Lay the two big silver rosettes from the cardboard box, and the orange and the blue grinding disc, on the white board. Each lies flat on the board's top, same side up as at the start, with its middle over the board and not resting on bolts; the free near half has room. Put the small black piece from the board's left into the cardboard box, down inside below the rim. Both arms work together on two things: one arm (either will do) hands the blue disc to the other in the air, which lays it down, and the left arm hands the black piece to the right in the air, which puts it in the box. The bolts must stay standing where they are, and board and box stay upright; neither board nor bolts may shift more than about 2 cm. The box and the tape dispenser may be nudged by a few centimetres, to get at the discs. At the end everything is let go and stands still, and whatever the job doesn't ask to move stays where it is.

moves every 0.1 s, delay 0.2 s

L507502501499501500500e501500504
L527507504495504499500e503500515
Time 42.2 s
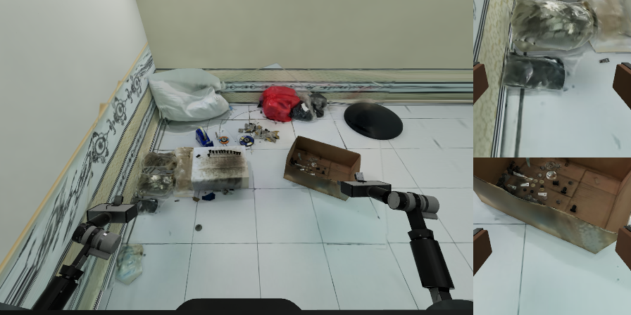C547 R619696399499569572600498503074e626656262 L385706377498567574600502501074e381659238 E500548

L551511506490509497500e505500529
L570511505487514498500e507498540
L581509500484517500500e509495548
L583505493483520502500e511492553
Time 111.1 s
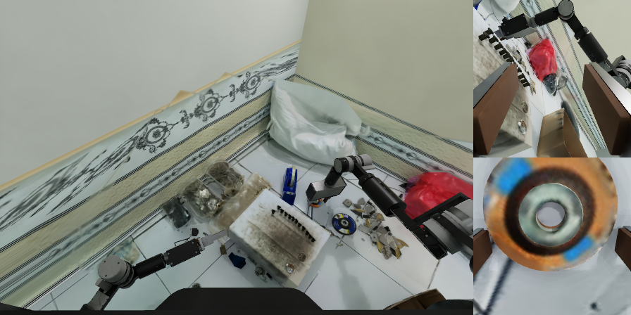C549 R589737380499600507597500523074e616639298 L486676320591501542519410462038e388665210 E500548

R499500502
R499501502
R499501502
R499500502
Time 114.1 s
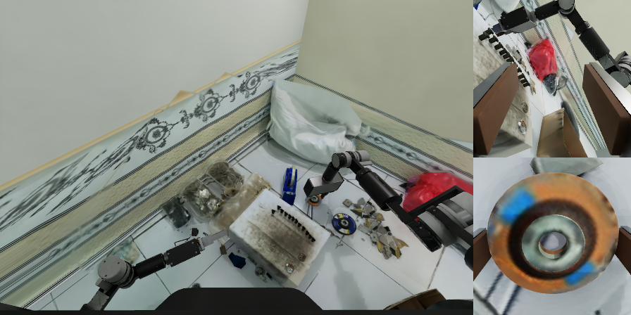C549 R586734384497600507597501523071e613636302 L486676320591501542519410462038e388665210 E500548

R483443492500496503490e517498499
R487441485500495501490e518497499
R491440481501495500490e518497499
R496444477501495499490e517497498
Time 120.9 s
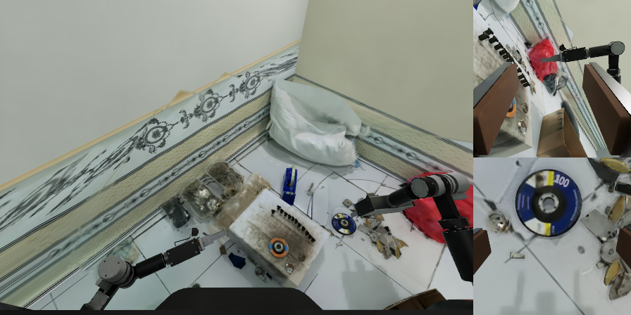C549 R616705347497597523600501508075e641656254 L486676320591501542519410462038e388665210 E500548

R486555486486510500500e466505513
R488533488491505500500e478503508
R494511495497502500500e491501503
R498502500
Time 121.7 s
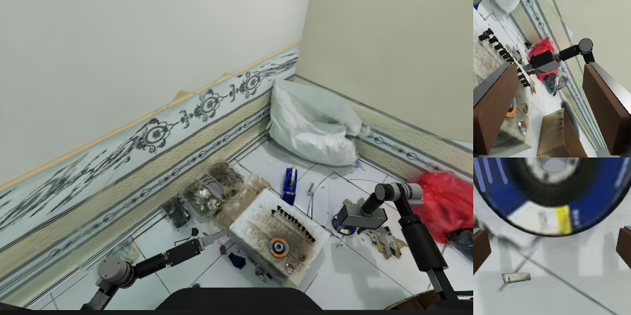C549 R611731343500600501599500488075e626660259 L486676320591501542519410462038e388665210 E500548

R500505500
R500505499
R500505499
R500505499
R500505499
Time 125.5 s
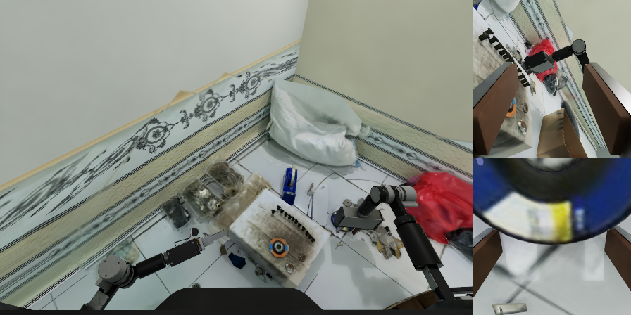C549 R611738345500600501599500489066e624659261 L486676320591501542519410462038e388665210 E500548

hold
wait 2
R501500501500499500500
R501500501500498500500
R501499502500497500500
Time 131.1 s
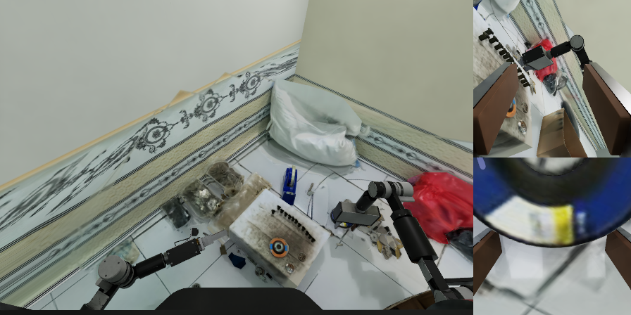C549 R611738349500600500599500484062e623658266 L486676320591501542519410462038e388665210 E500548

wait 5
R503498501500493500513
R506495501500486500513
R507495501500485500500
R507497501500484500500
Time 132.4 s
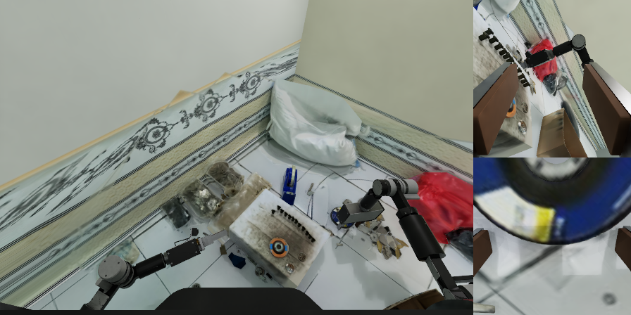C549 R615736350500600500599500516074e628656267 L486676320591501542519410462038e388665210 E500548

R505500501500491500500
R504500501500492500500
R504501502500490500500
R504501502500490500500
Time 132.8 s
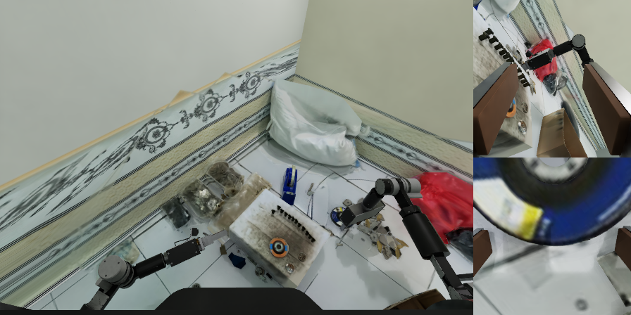C549 R617736351500600500594500534074e631655267 L486676320591501542519410462038e388665210 E500548

R502501501500494500500
R502501501500495500500
R502501502500493500500
R502501502500493500500
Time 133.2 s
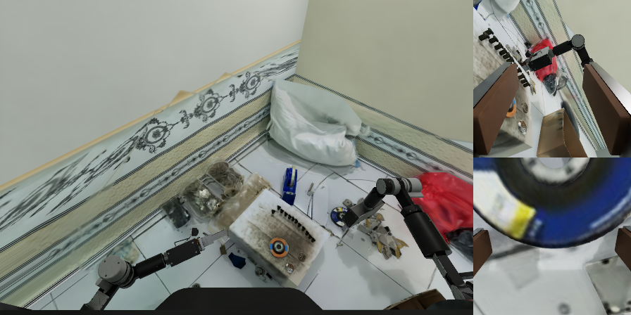C549 R618736351500600500589500545074e633655268 L486676320591501542519410462038e388665210 E500548

R502501501500494500500
R503501501500495500500
hold
R500501501
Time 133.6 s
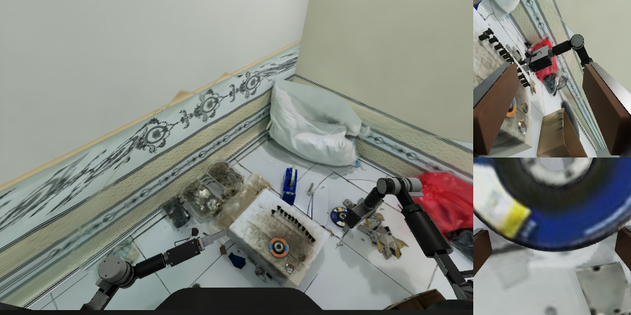C549 R619737352500600500584500554074e633654269 L486676320591501542519410462038e388665210 E500548

R499502501
R499501501
R499501501
R499502501
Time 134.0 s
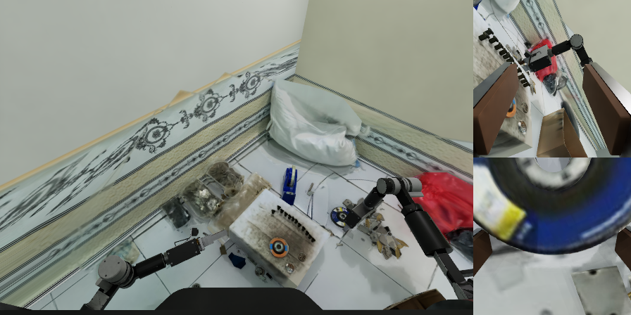C549 R620737352500600500584500555074e633654269 L486676320591501542519410462038e388665210 E500548

R499502501
R499500502
R499500502
R499500502
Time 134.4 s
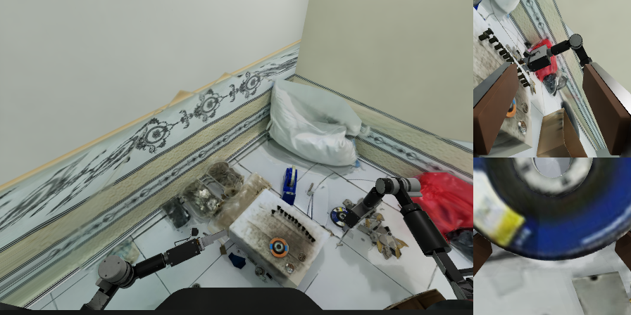C549 R619738353500600500584500555074e633654270 L486676320591501542519410462038e388665210 E500548

R499500501
hold
hold
hold
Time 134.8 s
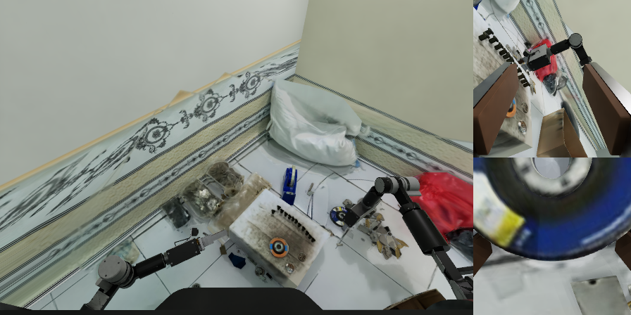C549 R619738354500600500584500555074e633654271 L486676320591501542519410462038e388665210 E500548

hold
R500500500500500500486
R500500500500500500486
R499500500500500500490
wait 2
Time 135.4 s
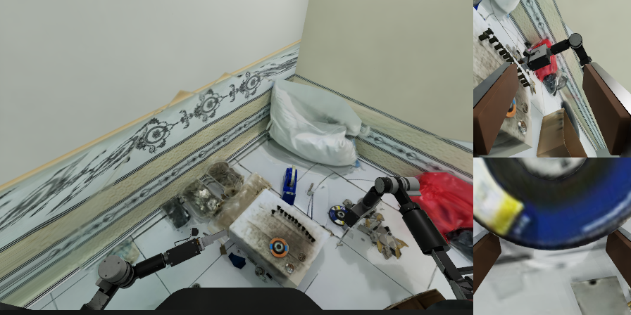C549 R619738354500600500584500555063e633654271 L486676320591501542519410462038e388665210 E500548

hold
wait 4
R502494498500500500488
R504489495500500500488
R504490495500500500495
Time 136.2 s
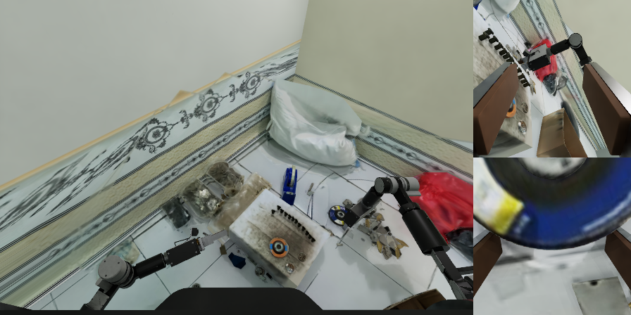C549 R619737353500600500584500555058e633654270 L486676320591501542519410462038e388665210 E500548

R498492501505500502500
R492492505511501503500
R494494502510501503500
R493496503511501504500
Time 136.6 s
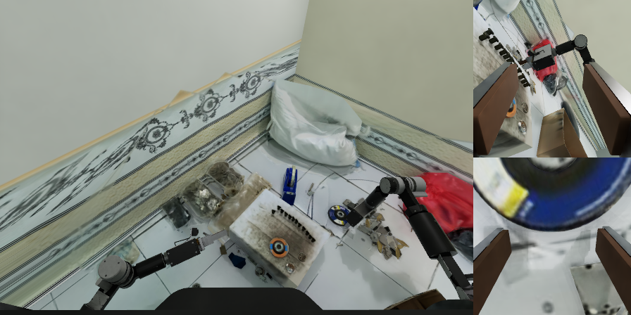C549 R618733354498600507584498555050e635655266 L486676320591501542519410462038e388665210 E500548

R491496505513501504500
R494499501507501503500
R495500501507501503500
R492498505511501503500
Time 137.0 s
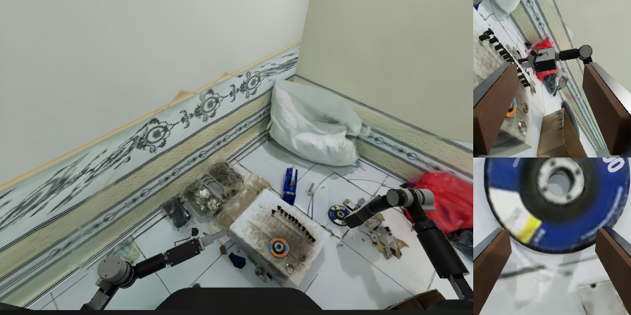C549 R615731356493597524585494553050e637658255 L486676320591501542519410462038e388665210 E500548

R493500502509501503500
R494501501508501503500
R494501502509501503500
R494501502508500503500
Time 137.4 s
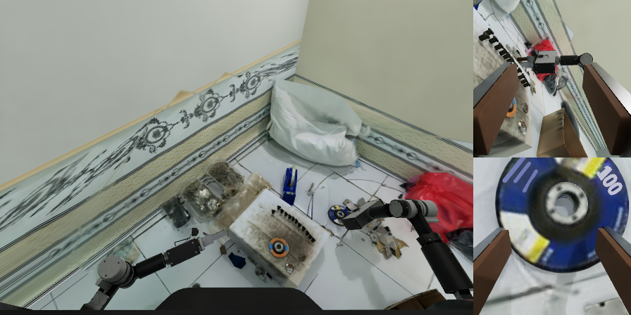C549 R612730358489592538586490550050e637660247 L486676320591501542519410462038e388665210 E500548

R496501501506500502500
R496501501506501502500
R496502501506500502500
R496502501505500501500
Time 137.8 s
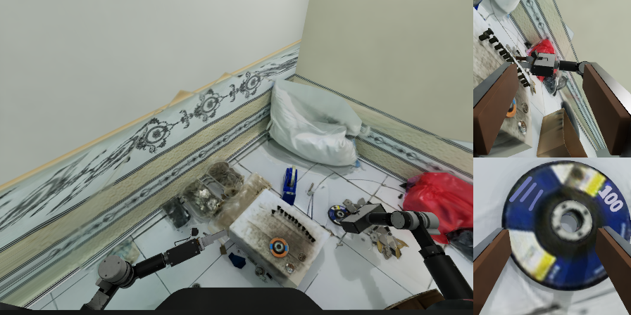C549 R610730359485586549587488548050e637661240 L486676320591501542519410462038e388665210 E500548

R497501501504501501500
R497501501504500502500
R497501501504500501500
R498501500
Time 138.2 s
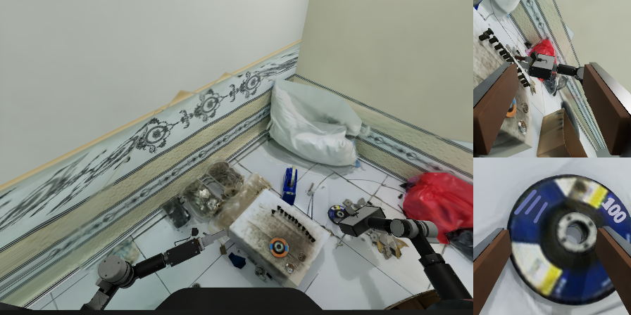C549 R608730360484581556588486546050e636662236 L486676320591501542519410462038e388665210 E500548

R498501500502500501500
R498501501503500502500
R498502500502500501500
R498501500502500500500
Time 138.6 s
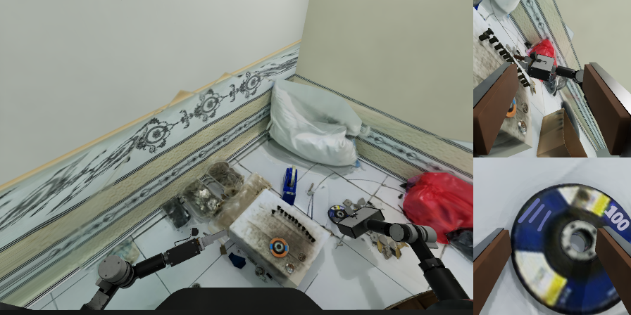C549 R607731361483578560588485545050e636662233 L486676320591501542519410462038e388665210 E500548

R498501501503500501500
R498501501503500501500
R499502500502500500500
R498501500502500501500
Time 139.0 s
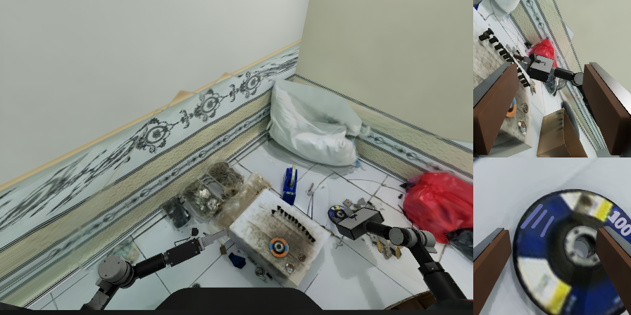C549 R606731362482575563588485544050e635662232 L486676320591501542519410462038e388665210 E500548

R498501500503500501500
R499501501
R498501500502500501500
R498501501
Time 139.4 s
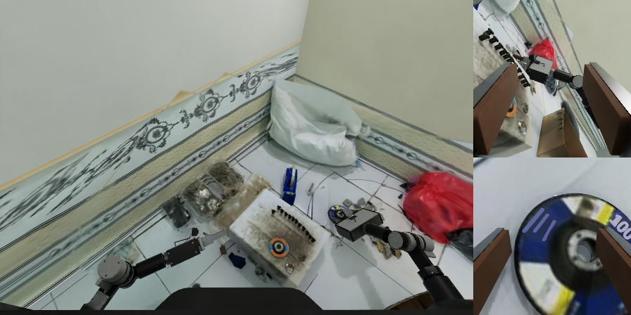C549 R605731362481573566589484543050e635662230 L486676320591501542519410462038e388665210 E500548

hold
hold
hold
hold
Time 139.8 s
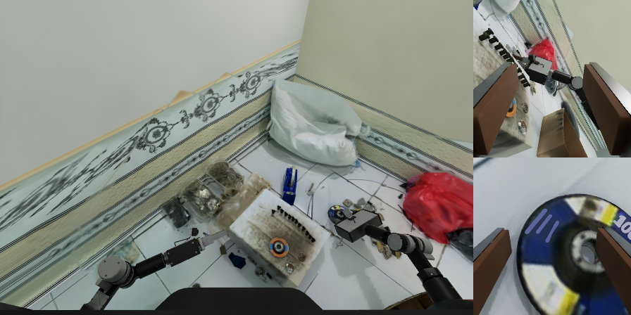C549 R605732362481571567589484543050e635662230 L486676320591501542519410462038e388665210 E500548

R500500501
R499501501
R499502501
R499502501
R499502501
R500502501
R500502500
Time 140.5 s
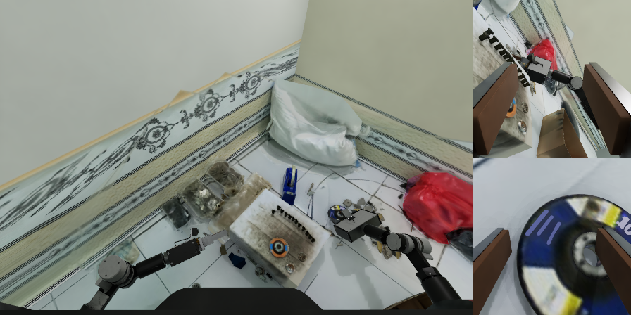C549 R604732362480571567589484543050e635662230 L486676320591501542519410462038e388665210 E500548

R500502500
hold
R500502500
R500502500
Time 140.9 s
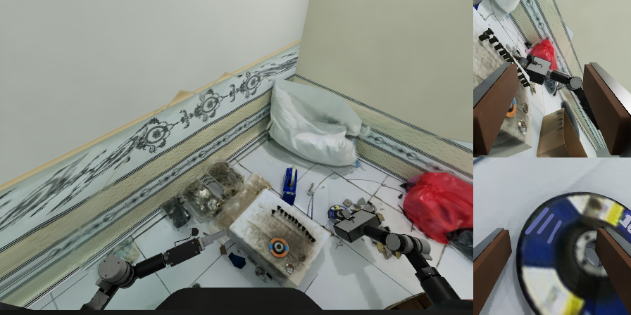C549 R604733363481571567589484543050e635662231 L486676320591501542519410462038e388665210 E500548

R500502500
R500503499
R500502499
R500502499
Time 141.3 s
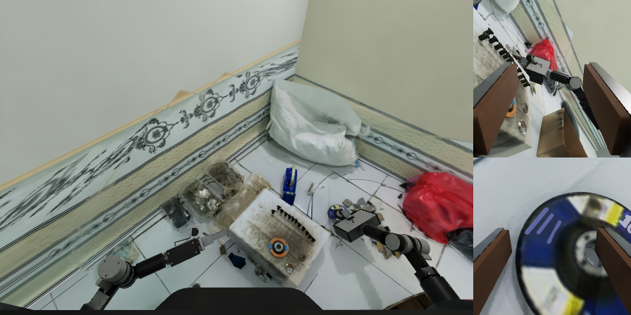C549 R604733363480571568589484543050e635662231 L486676320591501542519410462038e388665210 E500548

R501502499
R501502499
R500502499
R500502498
R501502498
R501502499
R500502499
R500502498
R501502498
R501502499
R500502499
R500496498
R501490498
R501491500
R501496504494500498500
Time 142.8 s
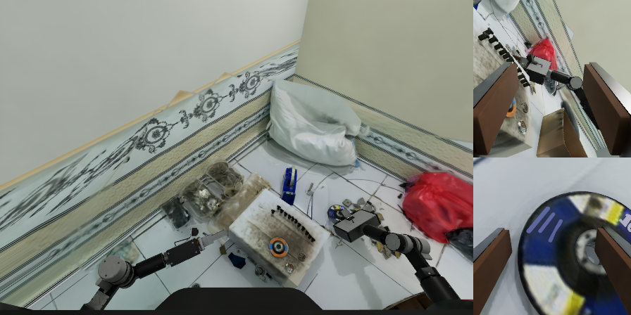C549 R604732363480571567589484543050e634662231 L486676320591501542519410462038e388665210 E500548

R501498508486500496500
R500495512485500495500
R500495513487500495500
R500496509493500498500
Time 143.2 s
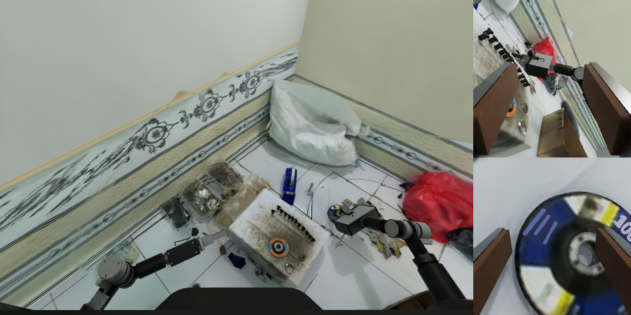C549 R604731364484581556588486546050e633662239 L486676320591501542519410462038e388665210 E500548

R500497508493499498500
R501500506488499496500
R500497508491500497500
R500498508493500498500
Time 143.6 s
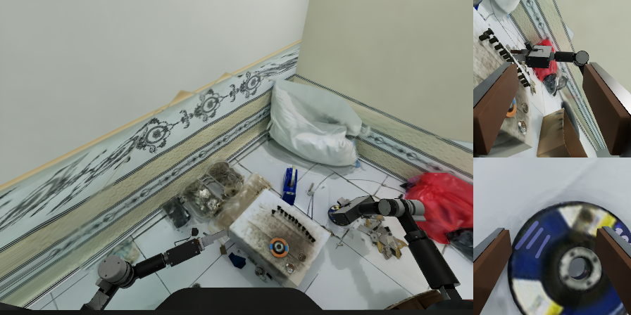C549 R605731367488590541587490549050e631661252 L486676320591501542519410462038e388665210 E500548

R500500507492500498500
R500500507492500497500
R500500506494500498500
R499500505494500499500
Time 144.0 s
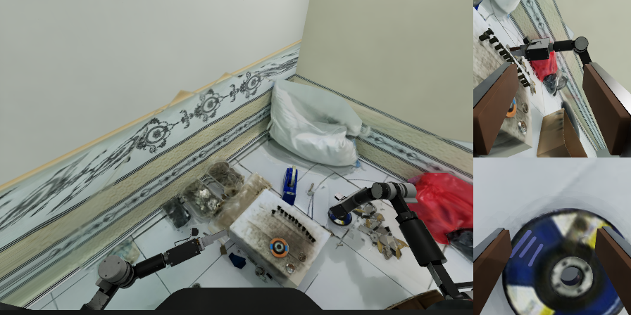C549 R605731369491595529586493550050e628657264 L486676320591501542519410462038e388665210 E500548

R500500504494499498500
R500500505495499498500
R500501504495500498500
R500500504496500499500
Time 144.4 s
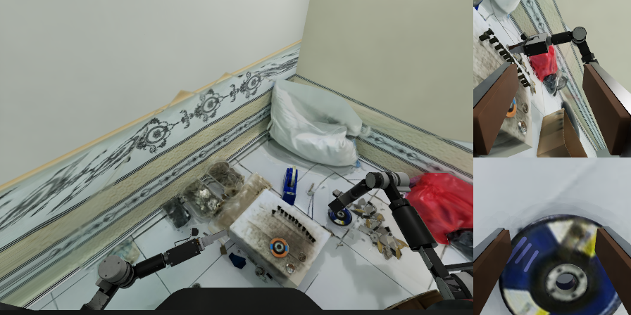C549 R605731371494598519586495551050e625654273 L486676320591501542519410462038e388665210 E500548

R500500503496500499500
hold
R499500502498500499500
R500501502497500499500
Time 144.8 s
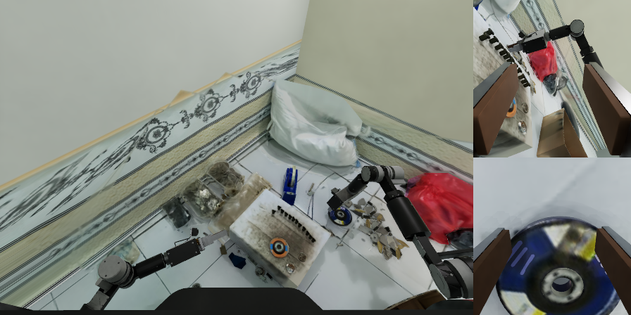C549 R605732372496599513586497552050e623651280 L486676320591501542519410462038e388665210 E500548

R500500503497500499500
R500500502496500499500
R500500503497500499500
R500500503497499499500
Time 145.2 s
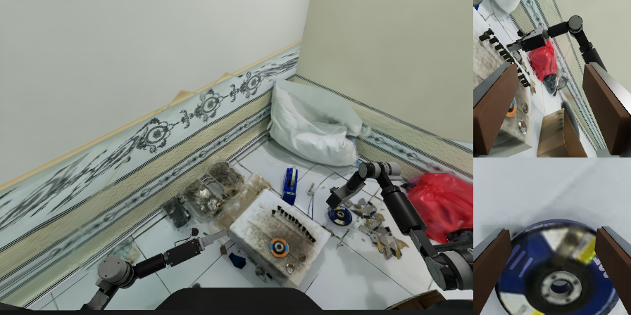C549 R605732373498600508586498552050e622649283 L486676320591501542519410462038e388665210 E500548

R500501502497499499500
R500500503497500499500
R500500502496500499500
R500500502
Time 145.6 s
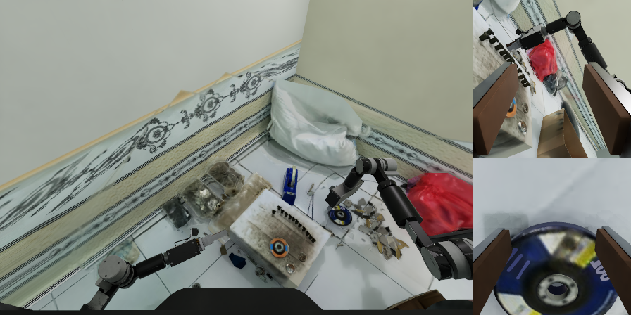C549 R605732373499600504585499552050e620646288 L486676320591501542519410462038e388665210 E500548

hold
hold
hold
hold
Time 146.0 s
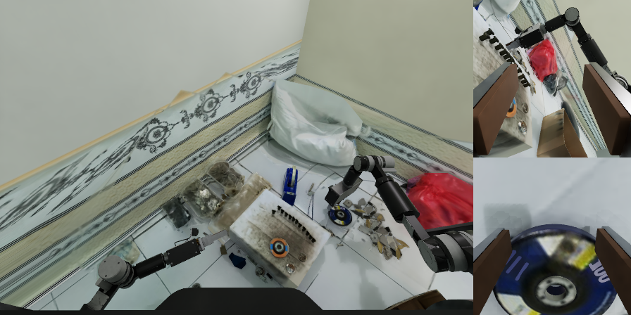C549 R605733374500600501585500552050e619644291 L486676320591501542519410462038e388665210 E500548

R500501501499500500524
R500503502499500500524
R501504502500500500507
R501506500
R500507499
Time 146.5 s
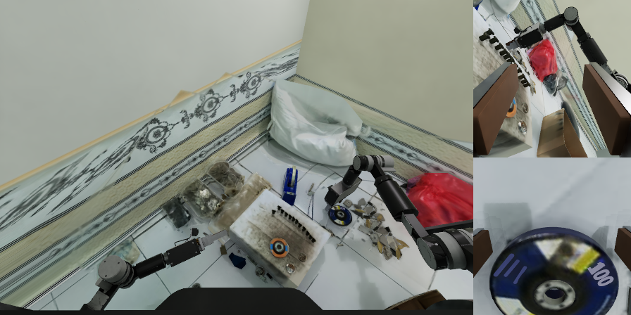C549 R605733374500600500585500552073e618643292 L486676320591501542519410462038e388665210 E500548

R500508499
R502505498499502500500
R503502497499504500500
R504501493500507500500
